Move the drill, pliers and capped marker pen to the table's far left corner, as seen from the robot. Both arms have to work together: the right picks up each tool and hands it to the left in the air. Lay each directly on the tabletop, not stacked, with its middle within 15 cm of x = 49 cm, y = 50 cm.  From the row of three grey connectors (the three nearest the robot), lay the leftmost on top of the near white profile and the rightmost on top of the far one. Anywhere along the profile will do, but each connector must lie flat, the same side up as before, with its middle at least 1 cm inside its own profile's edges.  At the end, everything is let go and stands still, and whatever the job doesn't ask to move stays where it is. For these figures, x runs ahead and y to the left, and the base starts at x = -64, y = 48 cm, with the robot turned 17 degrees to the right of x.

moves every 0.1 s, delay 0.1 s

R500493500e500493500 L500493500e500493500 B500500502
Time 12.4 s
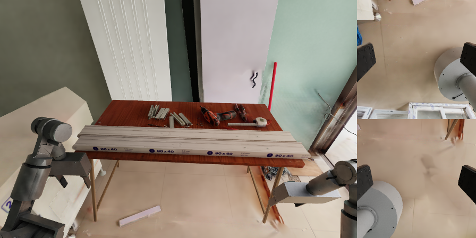C536 R605673342496597525600504501094e623656278 L393668356499600499600501500094e387641302 E500536

R503486500e502486499 L500486500e500486500
R503482500e502482499 L500482501e500482500
R502483500e500480494 L500483501e501480498
R502482499e500479494 L500482500e501479497
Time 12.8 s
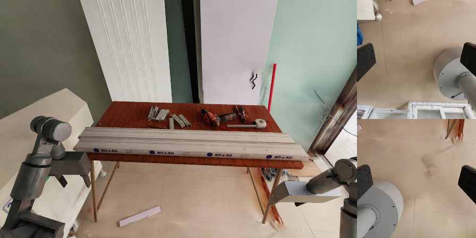C536 R603667337496597525600504499094e620652274 L391663355499600499600501498094e385637301 E500536

R502482499e501480497 L500482500e500481499
R502482500e501482499 L500482500e500482500
R503482500e501482499 L500482500e500482500
R503483500e501480494 L500484500e500481497
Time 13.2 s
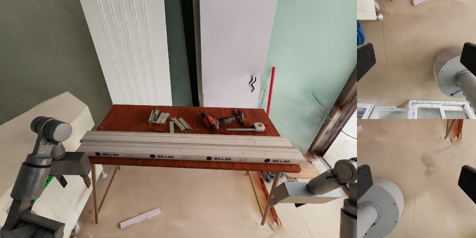C536 R603667338496597525600504501094e621651275 L391663353499600499600501500094e385636299 E500536

R502482500e501479494 L500482500e501479497
R502482500e501481497 L500482500e501481499
R502482500e501482499 L500482500e500482500
R502483500e500481495 L500483501e500480498
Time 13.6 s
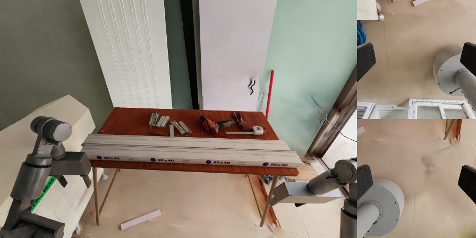C537 R605669337496597525600504500094e621653273 L392665354499600499600501499094e386638300 E500536

R502482499e500479495 L500482501e500479498
R502482499e501481497 L500481500e500481499
R502483500e501482499 L500482500e500482500
R502482500e501482499 L500482500e500482500
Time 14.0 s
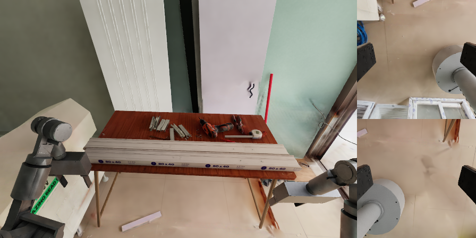C536 R597667338496597525600504499094e614652274 L385663357499600499600501498094e379636302 E500536

R502482500e502482499 L500483500e500482500
R502482500e502482499 L500482500e500482500
R502483500e501480495 L499483501e501481498
R502482499e500479494 L500482501e501479498
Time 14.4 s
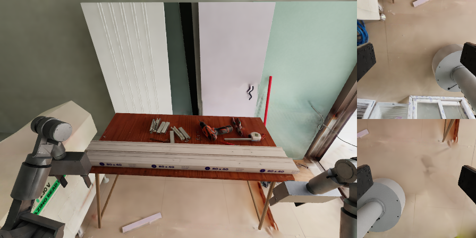C536 R604667339496597525600504500094e621652275 L392663356499600499600501498094e385637302 E500536

R502482499e500481497 L500482500e500481499
R502482500e501482499 L500482500e500482500
R502483500e501482499 L500482500e500482500
R502484500e501480495 L500484500e501481497
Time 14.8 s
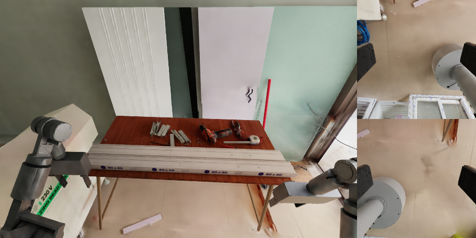C536 R604664338496597525600504500094e620649274 L392660356499600499600501498094e385633302 E500536

R502482499e501479495 L500482500e501479497
R502481500e501480498 L500482500e500481499
R502482500e501482499 L500482500e500482500
R502482500e501482499 L500482500e500482500
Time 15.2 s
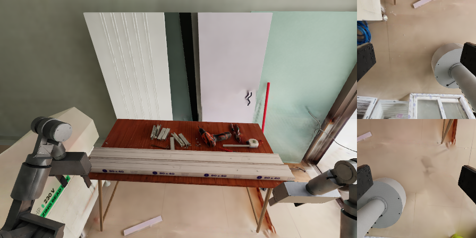C537 R608669336496597524600504501094e626653273 L396665352499600499600501499094e390638298 E500536

R503490500e500488495 L500491500e500488497
R503496500e500493495 L500496500e501493498
Re501497496 Le501498498
Re501497496 Le500498498
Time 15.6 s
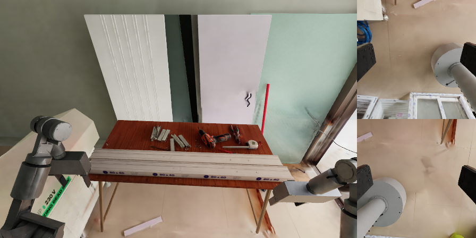C536 R602671342496597525600504500094e619656279 L390667359499600499600501499094e384641305 E500536

Re501497496 Le500497498
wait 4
B505500499
B510500499
B515500499
B518499499
B519499499
B519499499
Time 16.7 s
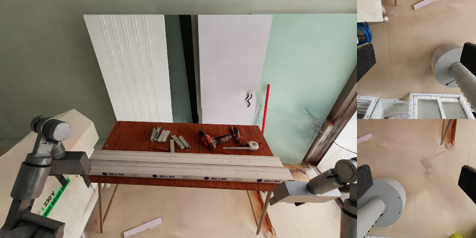C535 R606666340496597525600504500094e623651277 L393662357499600499600501499094e387636303 E500536

B519499499
B519499499
B519499499
B519498500
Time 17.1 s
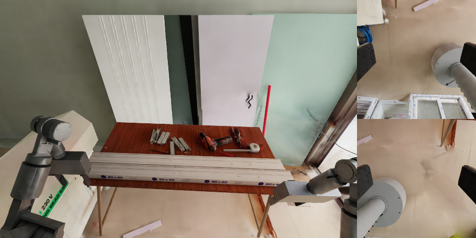C536 R607673339496597525600504500094e623657276 L394668357499600499600501498094e388642303 E500536

B519498499
B519498499
B519498499
B519499499
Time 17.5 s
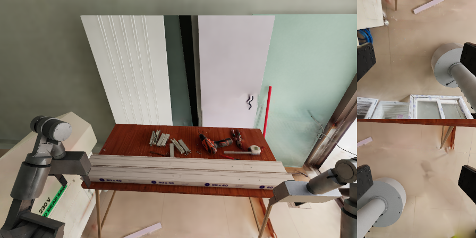C536 R606670340496597525600504500094e623654276 L393665357499600499600501499094e387639303 E500536

B519499499
B520499499
B520498499
B520498499
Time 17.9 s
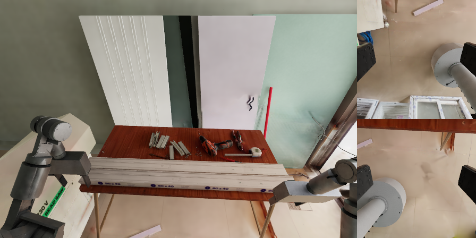C536 R604669339496597525600504500094e621653276 L392664356499600499600501499094e386638302 E500536

B519498498
B519498498
B519499499
B519499499
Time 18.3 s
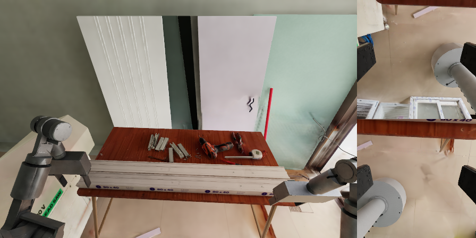C536 R604671340496597525600504500094e621655277 L392666358499600499600501498094e386640304 E500536

B519499499
B519498498
B519498499
B519498499
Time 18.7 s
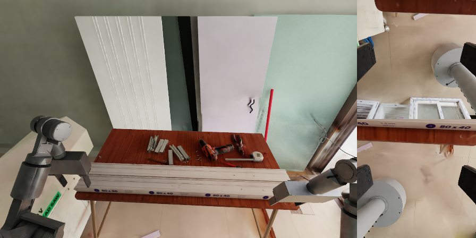C536 R601668338496597525600504500094e618653275 L389664356499600499600501498094e383637302 E500536

B520498499
B520499499
B520499499
B519499498
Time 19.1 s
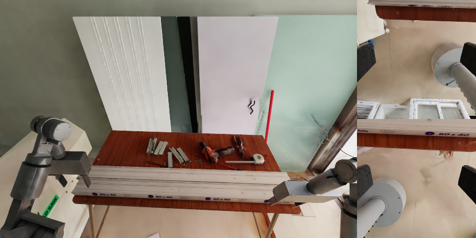C536 R605669338496597525600504500094e622654274 L393665355499600499600501499094e386638301 E500536

B519498498
B519498499
B519498499
B519498499
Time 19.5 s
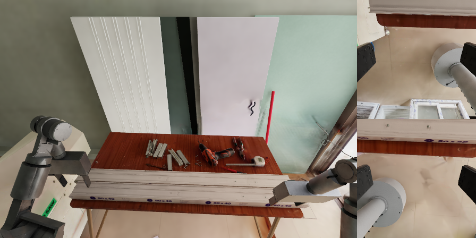C537 R602669338496597525600504499094e619654274 L390665356499600499600501498094e384639302 E500536

B519498498
B519498498
B519499499
B520499499
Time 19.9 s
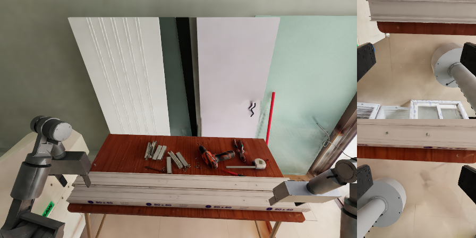C536 R603667340497597525600504499094e619652276 L391663360499600499600501497094e384637306 E500536

B520499499
B520499499
B519498499
B519498499
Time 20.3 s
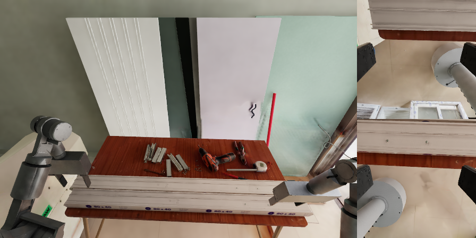C537 R604666336497597525600504499094e620651272 L392662355499600499600501497094e385635301 E500536

B519498498
B519498498
B519499499
B519499499
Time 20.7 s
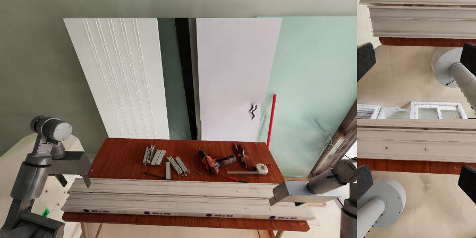C536 R601668340496597525600504500094e618653276 L389664357499600499600501499094e383638303 E500536

B519499499
B519498499
B520498498
B520498498
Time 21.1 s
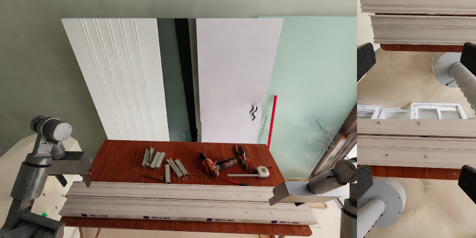C536 R604667340496597525600504501094e621651277 L391662356499600499600501499094e385636302 E500536

B520498499
B519499499
B519499499
B519499499
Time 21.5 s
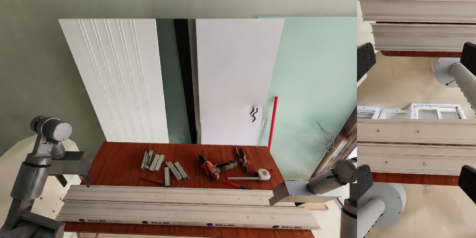C536 R605669337496597525600504499094e621654273 L393665355499600499600501498094e386639302 E500536

B519498498
B519498498
B519498499
B519498499
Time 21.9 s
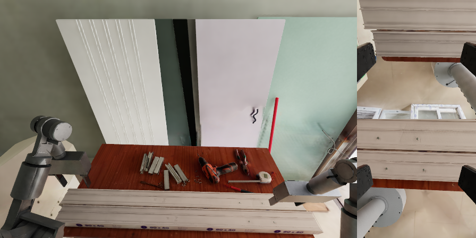C537 R605672335496597525600504500094e621657272 L393668353499600499600501498094e386642299 E500536

B520498499
B520499499
B520499499
B519499498
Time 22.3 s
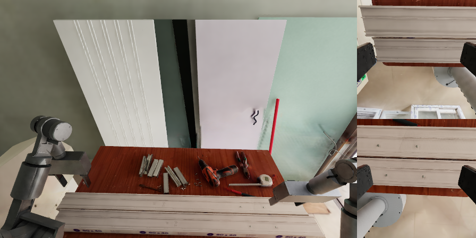C537 R603668337497597525600504499094e619653274 L391664356499600499600501498094e384638302 E500536

B519498498
B519498499
B519498499
B519498499
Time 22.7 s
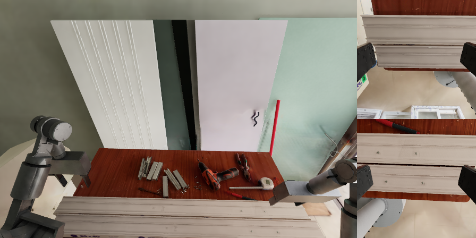C537 R608672338496597525600504500094e625656275 L395667355499600499600501499094e389641301 E500536

B519499499
B519499499
B519499498
B520498498
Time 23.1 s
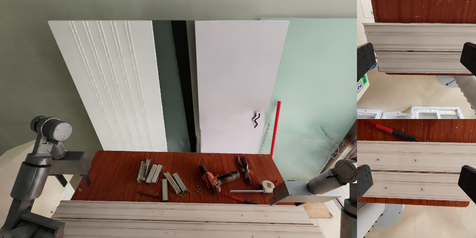C535 R603660341496597525600504500094e620644278 L391655359499600499600501499094e385629305 E500536

B520498499
B520498499
B519498499
B519499499
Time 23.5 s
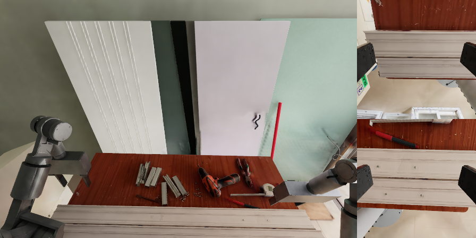C536 R605669339496597525600504499094e621653275 L393664357499600499600501498094e386638303 E500536

B519499499
B519499498
B519498498
B519498499
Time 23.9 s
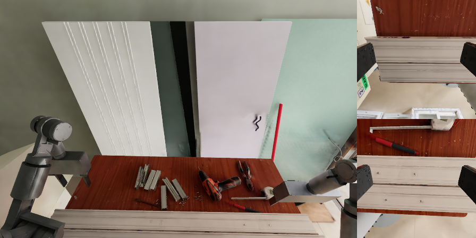C536 R603669340496597525600504500094e619654276 L390665357499600499600501499094e384638303 E500536

B519498499
B520498499
B520499498
B520499499
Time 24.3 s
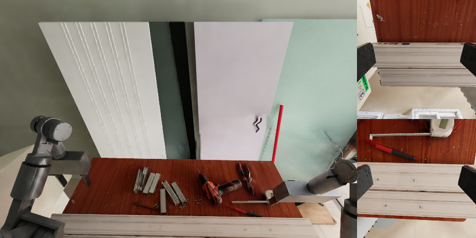C536 R602668338497597525600504499094e618652275 L390663358499600499600501498094e383637304 E500536

B519499499
B519498499
B519498498
B519498498
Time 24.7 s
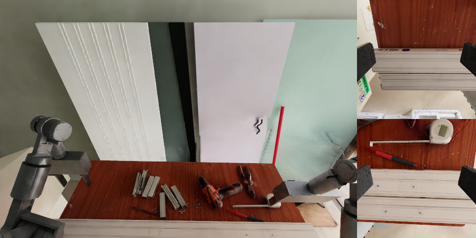C537 R604668335496597525600504500094e620652271 L391663353499600499600501498094e385637299 E500536

B519498499
B519499499
B519499499
B520499499
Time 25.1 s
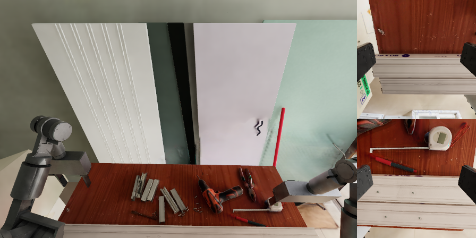C536 R604667336496597525600504500094e620651272 L392662354499600499600501498094e385636300 E500536

B520498499
B520498498
B519498498
B519498498
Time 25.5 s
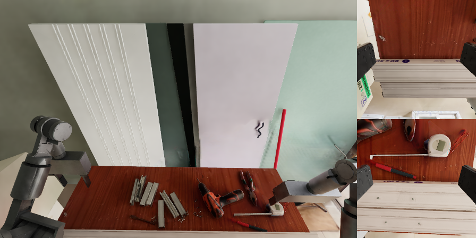C537 R606670338496597525600504500094e623654274 L394665356499600499600501498094e388639302 E500536

B519499499
B519499499
B519499499
B519498499
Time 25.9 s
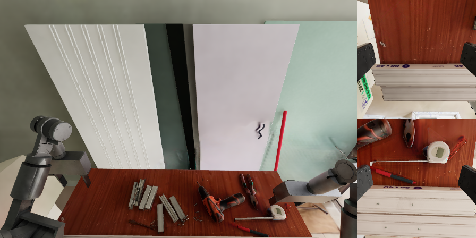C536 R605669342497597525600504499094e621654278 L393665361499600499600501498094e386639307 E500536

B519498499
B520498499
B520498499
B520499499
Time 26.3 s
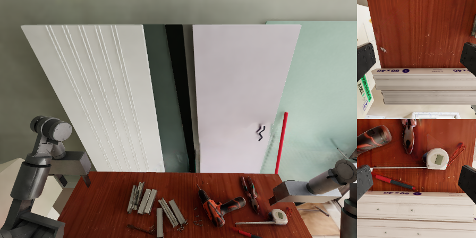C536 R599666342496597525600504500094e616651278 L387662359499600499600501499094e381635304 E500536

B514499499
B509499499
hold
hold
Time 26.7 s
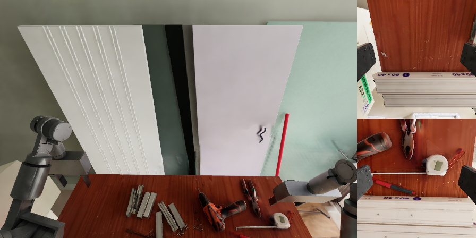C536 R606667334496597525600504500094e623652270 L394663351499600499600501499094e388636297 E500538

hold
hold
E500580
E500580
E500535
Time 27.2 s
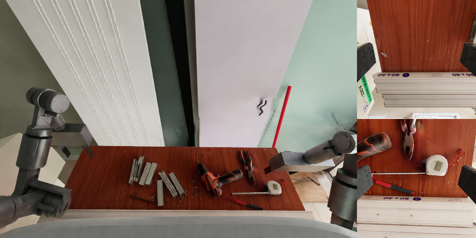C545 R603667341496597525600504501094e620652277 L391663356499600499600501499094e385637302 E500546

E500505
hold
hold
R498507510498500500486
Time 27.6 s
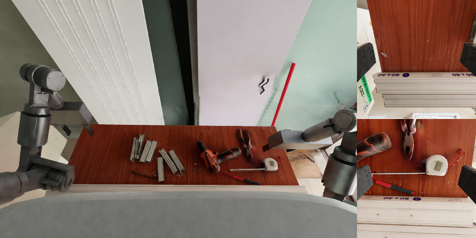C552 R604664337496597525600504500094e621649274 L392660353499600499600501499094e386634299 E500551

R495515520496500500486
R493523532494501499495
R491530542492501499500
R490533546491500499500
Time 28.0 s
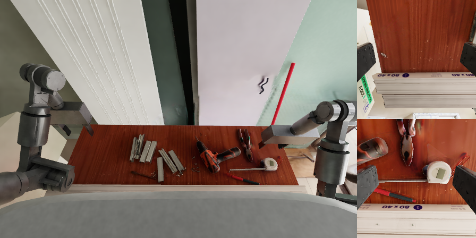C552 R601677352498599516600503499081e617648284 L391662355499600499600501499094e385635301 E500551

R490533547491501499500
R491530543493501500500
R492526538493500500500
R493522531494500500500
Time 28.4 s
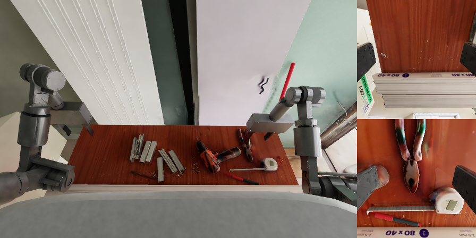C552 R598689367499600504600501498080e611640294 L392660353499600499600501499094e386634299 E500551

R494518527495501500500
R496512520
R497508514
R498504508
